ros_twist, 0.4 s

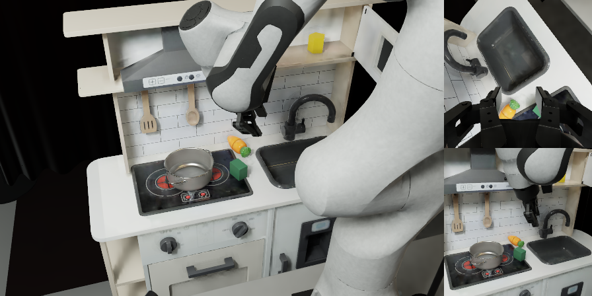R 404 42 177, 19 -46 -87, -77 48 -42, 45. Camera -401 340 738, 78 -20 -60, -26 -97 -1

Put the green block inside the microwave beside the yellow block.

twist: {linear: {x: 0.011, y: 0.028, z: -0.073}, angular: {x: 0.50, y: -0.06, z: -0.51}}
gripper: {position: 0.045}
